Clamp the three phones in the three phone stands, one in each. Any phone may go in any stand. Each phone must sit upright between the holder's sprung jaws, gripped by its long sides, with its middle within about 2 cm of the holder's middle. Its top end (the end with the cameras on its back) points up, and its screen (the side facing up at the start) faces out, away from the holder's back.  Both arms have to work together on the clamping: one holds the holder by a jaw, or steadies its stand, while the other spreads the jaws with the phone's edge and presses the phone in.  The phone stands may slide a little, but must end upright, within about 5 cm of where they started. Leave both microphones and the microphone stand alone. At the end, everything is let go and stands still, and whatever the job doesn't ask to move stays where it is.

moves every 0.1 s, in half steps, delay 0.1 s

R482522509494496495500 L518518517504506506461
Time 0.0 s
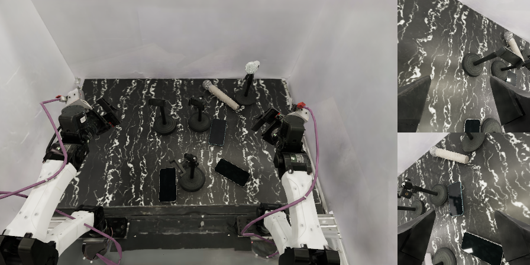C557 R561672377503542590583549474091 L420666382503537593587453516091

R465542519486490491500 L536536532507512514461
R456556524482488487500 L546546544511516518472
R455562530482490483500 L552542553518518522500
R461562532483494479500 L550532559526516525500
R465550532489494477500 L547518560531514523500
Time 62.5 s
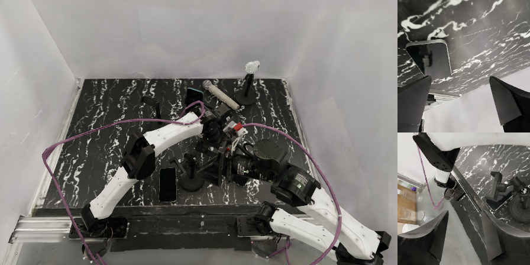C557 R501652322409526534543556571051 L529711372525596512548477584089

R500518524499514497500 L468554417465508528500
R495514524501512498500 L468548423468508527500
R494510522503510499500 L467544429468506525500
R494510522503508499500 L463538437472504522500
R492510521502508501500 L464532445475504519500
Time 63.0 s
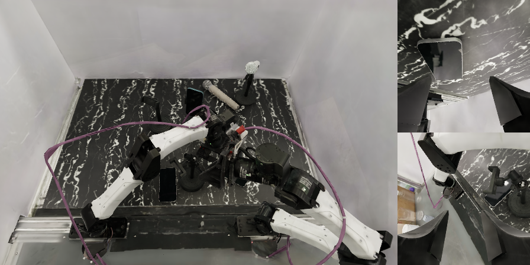C557 R503653322411528536546556569051 L530716366521598504552486584089

R492508521502508501500 L464528450478504518500
R492508518504506502500 L468526456481502518500
R492508518504506502500 L470522460482502516500
R492508518504506502500 L473520463484502515500
R492508518504506502500 L478516467487502514500
R492506518504506502500 L476518467487502514500
R493506519504506502500 L477518465487502514500
R493502519504506502500 L475520464485502513500
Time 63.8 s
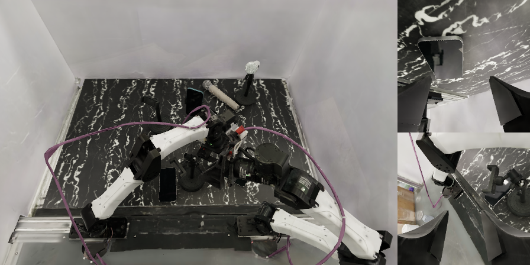C557 R503654322411529536546556568051 L530715366521598503551486585089

R492498516505506503500 L475520464485504513500
R492498516505506503500 L473520463485504513500
R492498516505506503500 L473522463484504515500
R492498516505506503500 L471522462484504515500
R492498516505504504500 L471522462484504515500
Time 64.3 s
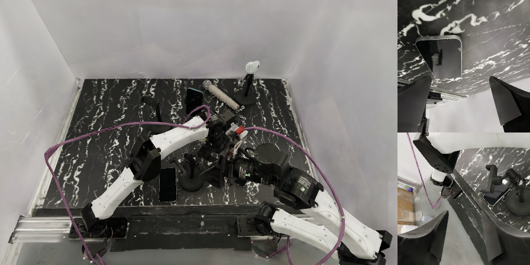C557 R503654323412529537547556568051 L531715366522598504551485585089

R491498514 L471522462484504515500
R492496512 L471522462484504515500
R491494509 L471522462484504515500
R494494508 L471522462484504515500
R494494508 L471522462484504515500
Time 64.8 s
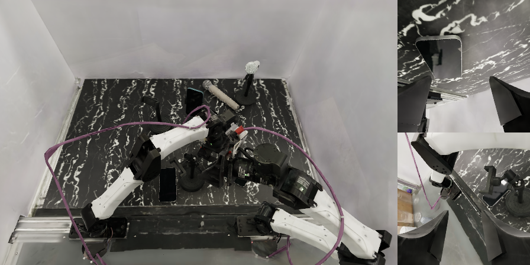C557 R503655323412529538548556568051 L531715366522598503551486585089

R494494508 L474520466487504514500
R494494508 L479512475490502511500
R494494508 L485506484494502508500
R494494508 L490502493496500505500
R494494508 L491502496
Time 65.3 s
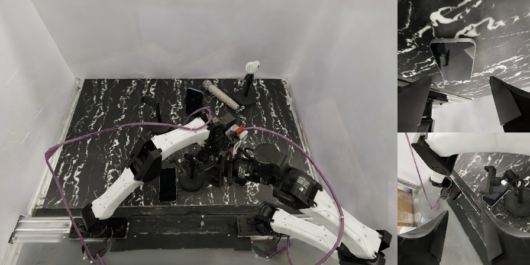C557 R503655323412529538548556568051 L529718362517599498553492585089

R494496508 L495502497
R495498506 L494502499
R497500505 L494500499
L494500499
L494502499
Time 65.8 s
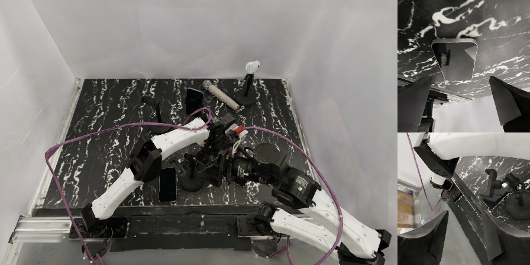C557 R502654324412527538547556568051 L528718362517599498553493585089

L494500499
L494502499
L494500499
L494502499
L494502499
L494500499
L498522495497500501500
L501540489496498498500
L503548488
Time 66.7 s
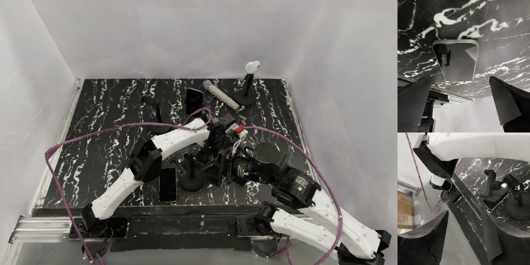C557 R502654324412527539547556568051 L527720361515599496553495585089

L512532493500498491500
L525506503504496486500
L521500503503496488500
L514504502503496493500
L509508500
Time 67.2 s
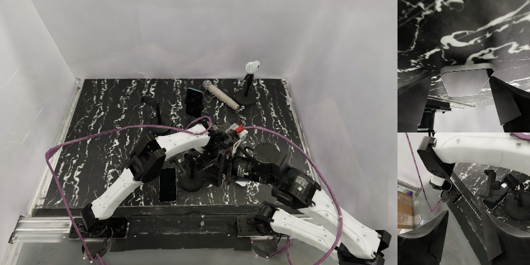C557 R502654324412527539547556568051 L527729359516599494552497585089

L508506502
L508502506503498495500
L507500510504498495500
L505498513506498496500
L502498514507498499500
